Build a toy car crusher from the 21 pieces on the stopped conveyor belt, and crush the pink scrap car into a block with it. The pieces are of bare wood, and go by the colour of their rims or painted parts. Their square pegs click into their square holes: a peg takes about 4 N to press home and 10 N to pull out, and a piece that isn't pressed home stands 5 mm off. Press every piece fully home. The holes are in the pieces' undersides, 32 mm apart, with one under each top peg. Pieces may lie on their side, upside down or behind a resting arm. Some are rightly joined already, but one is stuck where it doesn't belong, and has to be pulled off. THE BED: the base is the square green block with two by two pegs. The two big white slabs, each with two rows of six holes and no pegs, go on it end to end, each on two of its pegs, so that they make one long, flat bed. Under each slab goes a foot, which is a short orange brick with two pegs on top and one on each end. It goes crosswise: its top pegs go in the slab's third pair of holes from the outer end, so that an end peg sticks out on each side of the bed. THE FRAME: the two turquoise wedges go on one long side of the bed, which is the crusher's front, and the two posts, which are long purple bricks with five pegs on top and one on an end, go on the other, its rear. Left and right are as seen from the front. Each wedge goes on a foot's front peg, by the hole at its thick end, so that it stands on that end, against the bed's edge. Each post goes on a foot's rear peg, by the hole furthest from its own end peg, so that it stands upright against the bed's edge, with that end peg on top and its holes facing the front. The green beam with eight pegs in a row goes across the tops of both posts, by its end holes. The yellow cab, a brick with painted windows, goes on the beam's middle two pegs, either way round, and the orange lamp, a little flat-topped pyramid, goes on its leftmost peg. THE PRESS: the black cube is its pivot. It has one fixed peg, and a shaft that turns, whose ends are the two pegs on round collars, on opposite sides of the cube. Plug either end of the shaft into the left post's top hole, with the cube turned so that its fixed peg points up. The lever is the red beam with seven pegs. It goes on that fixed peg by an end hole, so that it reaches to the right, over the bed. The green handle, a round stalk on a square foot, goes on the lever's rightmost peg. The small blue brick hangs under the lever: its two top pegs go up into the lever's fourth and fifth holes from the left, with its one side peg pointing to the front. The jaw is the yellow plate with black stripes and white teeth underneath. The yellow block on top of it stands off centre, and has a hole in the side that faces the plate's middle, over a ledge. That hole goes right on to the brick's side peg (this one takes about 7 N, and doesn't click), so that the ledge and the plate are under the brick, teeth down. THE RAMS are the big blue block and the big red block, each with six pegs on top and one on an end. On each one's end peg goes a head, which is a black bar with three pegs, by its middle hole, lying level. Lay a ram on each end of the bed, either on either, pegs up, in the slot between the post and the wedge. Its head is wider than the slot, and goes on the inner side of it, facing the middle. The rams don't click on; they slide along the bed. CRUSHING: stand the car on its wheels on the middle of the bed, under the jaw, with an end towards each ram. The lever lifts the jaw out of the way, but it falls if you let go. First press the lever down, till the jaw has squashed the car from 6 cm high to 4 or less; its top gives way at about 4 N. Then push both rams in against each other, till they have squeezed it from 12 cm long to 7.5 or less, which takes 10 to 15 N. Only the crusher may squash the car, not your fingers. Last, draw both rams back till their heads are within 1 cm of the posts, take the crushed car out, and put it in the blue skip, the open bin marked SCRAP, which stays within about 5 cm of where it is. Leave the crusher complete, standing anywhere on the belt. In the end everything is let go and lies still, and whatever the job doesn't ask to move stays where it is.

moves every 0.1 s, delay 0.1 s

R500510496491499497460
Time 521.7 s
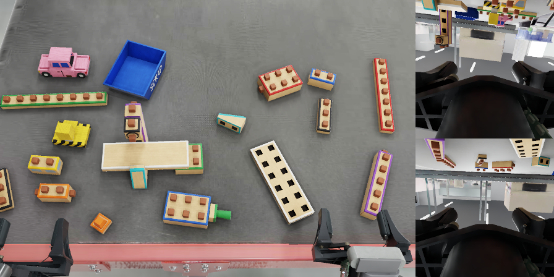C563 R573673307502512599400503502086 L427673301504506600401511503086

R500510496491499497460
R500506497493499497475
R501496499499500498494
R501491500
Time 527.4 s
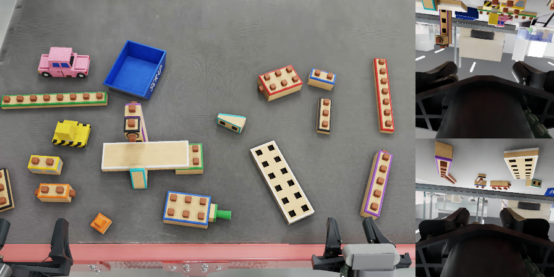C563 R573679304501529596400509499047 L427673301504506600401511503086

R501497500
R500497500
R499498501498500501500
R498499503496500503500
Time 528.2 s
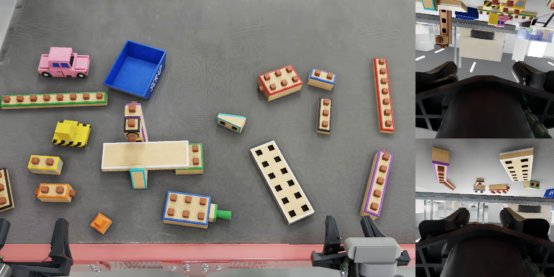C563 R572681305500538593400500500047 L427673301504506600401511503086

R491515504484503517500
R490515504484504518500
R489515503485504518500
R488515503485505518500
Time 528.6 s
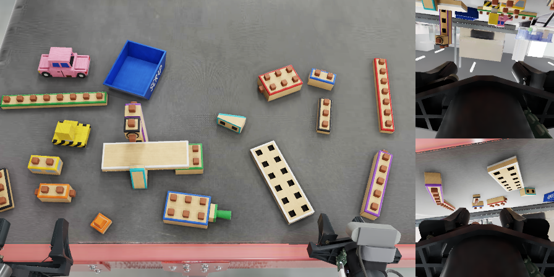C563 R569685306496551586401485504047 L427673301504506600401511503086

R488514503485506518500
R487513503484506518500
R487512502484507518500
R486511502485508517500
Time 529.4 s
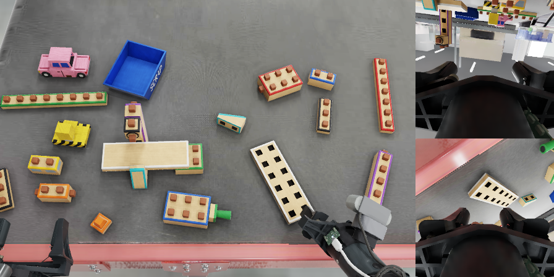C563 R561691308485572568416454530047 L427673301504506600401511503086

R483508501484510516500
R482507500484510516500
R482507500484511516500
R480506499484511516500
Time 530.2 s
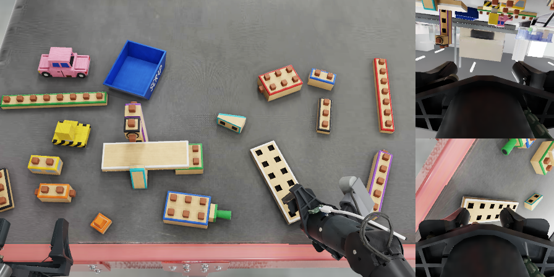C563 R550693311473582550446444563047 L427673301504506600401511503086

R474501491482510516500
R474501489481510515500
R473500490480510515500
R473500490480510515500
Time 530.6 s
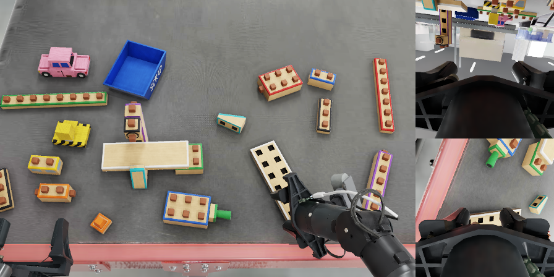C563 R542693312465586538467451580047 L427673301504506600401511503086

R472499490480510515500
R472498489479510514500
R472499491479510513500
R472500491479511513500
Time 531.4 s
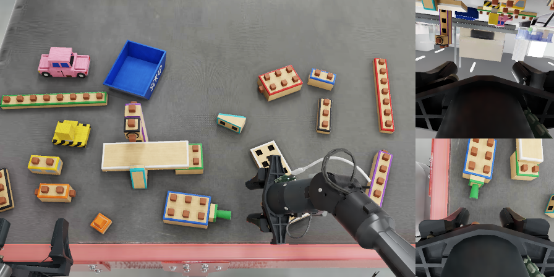C563 R527694315455586522501475597047 L427673301504506600401511503086

R483503484485504506500
R483503484485503506500
R486501483487502506500
R489501482488501505500
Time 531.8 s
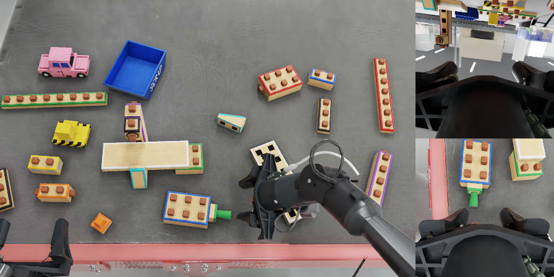C563 R523696316454587518510485598047 L427673301504506600401511503086

R490502481488500504500
R490503481488500503500
R490503480488500503500
R491501480489499503500
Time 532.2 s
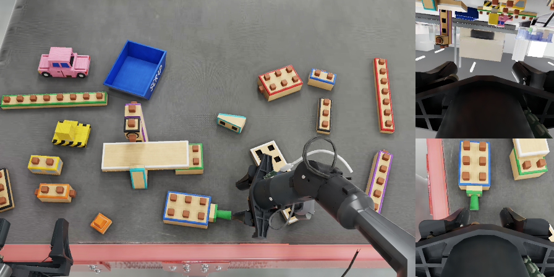C563 R522698316454587514514491599047 L427673301504506600401511503086

R493498481491498503500
R494496481493497504500
R494495480493497504500
R495494480493497503500
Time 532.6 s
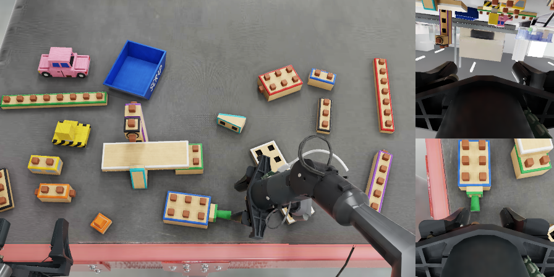C563 R521700316453588512516494599047 L427673301504506600401511503086

R496495480494497503500
R496495480494497503500
R496495480494496503500
R496495480494496503500
R496495480494496503500
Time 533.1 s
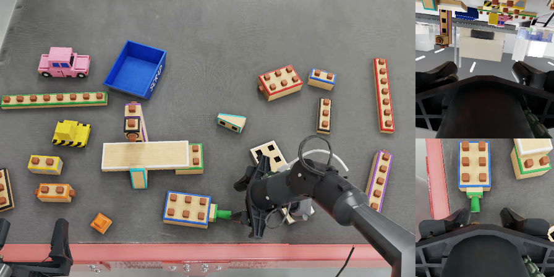C563 R521700316453588512516494599047 L427673301504506600401511503086

R496495480493497503500
R496495480493497503500
R496496482494497502500
R497496483495497502500
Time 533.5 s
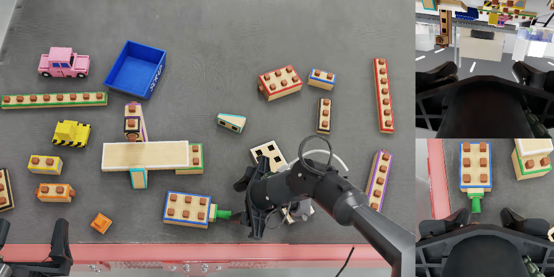C563 R521699316453587512516495599047 L427673301504506600401511503086

R497496484495497502500
R497496483495497502500
R497496483495497502500
R497496484495497502500
R497496483495497502500
R497496483495497502500
R497496483495497502500
R497496483495497502500
R497496483495497502500
R498496485495497502500
R499498489497498501500
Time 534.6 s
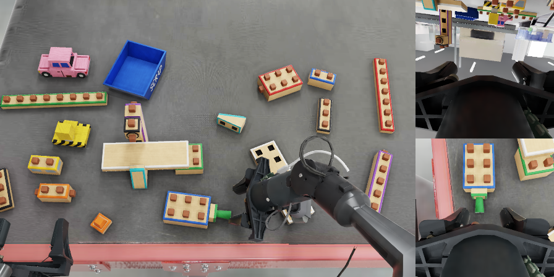C563 R520699314452587509515498599046 L427673301504506600401511503086

R499499494
R500499496
R500499497
R499500497
R500500497
R500500497
R500500497
R500500497
R500500497
R500500497
R500500498
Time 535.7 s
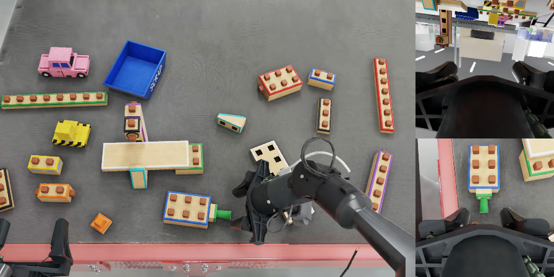C563 R520698312451587508514499599046 L427673301504506600401511503086

hold
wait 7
R499502500
R499505501
R497514501
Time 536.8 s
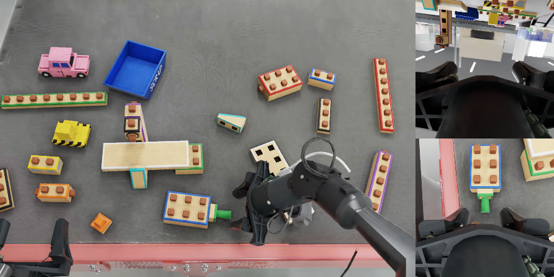C563 R520698312451587507513500599046 L427673301504506600401511503086

R495521502
R495520503
R495518504
R495517503
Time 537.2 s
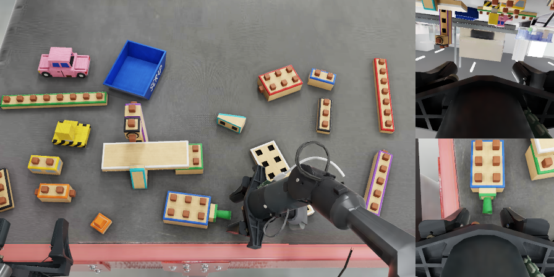C563 R519703311451587506513500599046 L427673301504506600401511503086

R495516502
R497512502
R497510502
R497511502
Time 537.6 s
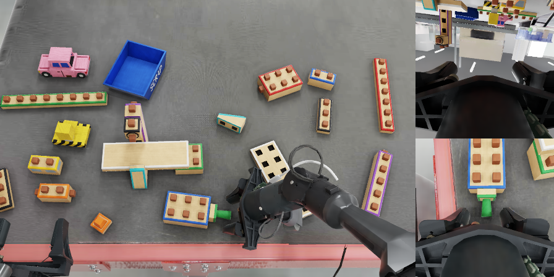C563 R517706312451587507514500599046 L427673301504506600401511503086

R496512501
R497510501
R497509501
R497509501
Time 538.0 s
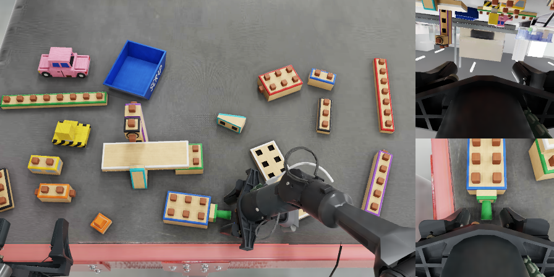C563 R516709312451587507514499599046 L427673301504506600401511503086

R498508500
R500506500
R501504500
R501504500
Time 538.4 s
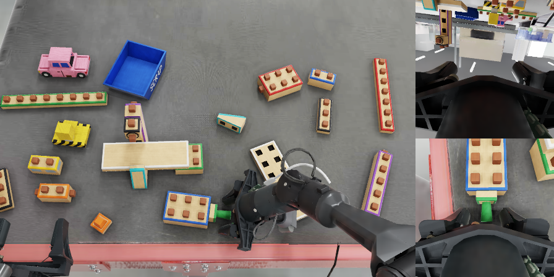C563 R516710312451587507514500599046 L427673301504506600401511503086

R501504501
R501504501
R501504501
R501504501
R501504501
R501503501
R500501500
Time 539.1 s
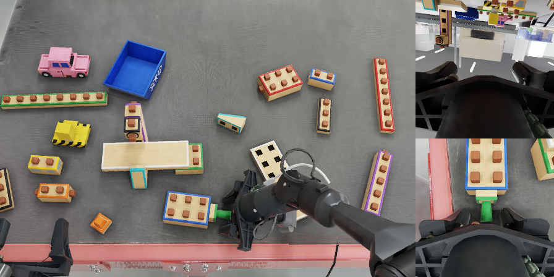C563 R516711312451587507513499599046 L427673301504506600401511503086

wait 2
R499500501499500500500
R498500502
R498500502
R498498503
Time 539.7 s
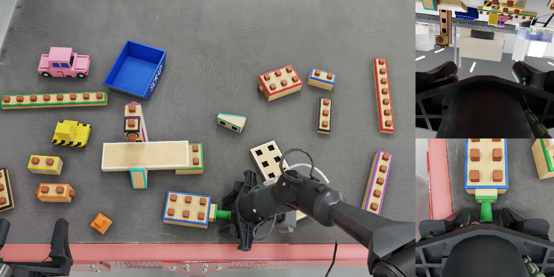C563 R516711312451587507514500599046 L427673301504506600401511503086

R498498502
R498498502
R498498501
R498498501
R498498501
R499498502
R499498502
R499498501
R499498501
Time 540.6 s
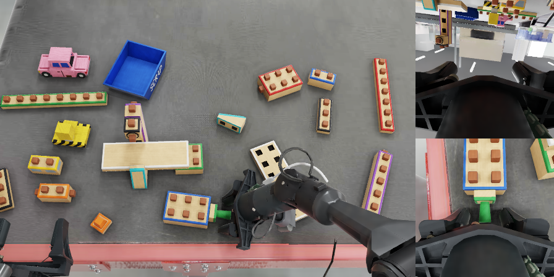C563 R515711312451587507514500599046 L427673301504506600401511503086

R499498500
R499498500
R499498500
hold
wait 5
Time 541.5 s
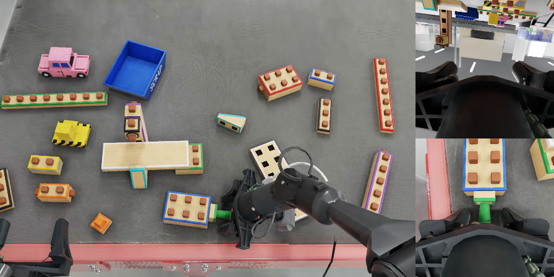C563 R515711312451587506514500599046 L427673301504506600401511503086

R500500500500500501460
R500500500500500501460
R500500500500500501469
R500500500499501501483
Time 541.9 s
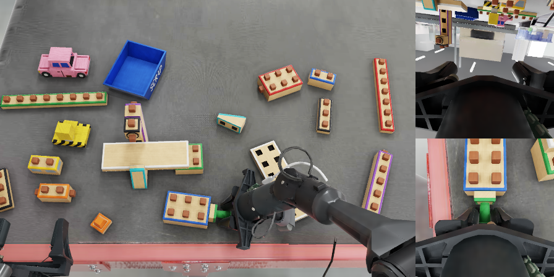C563 R515711312451587506513500599018 L427673301504506600401511503086

R500500500499501501483
R500500500499501501483
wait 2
R499497501 L501500501498500497500
R499493501 L502500502497501495500
R499491502 L503501504494501490500
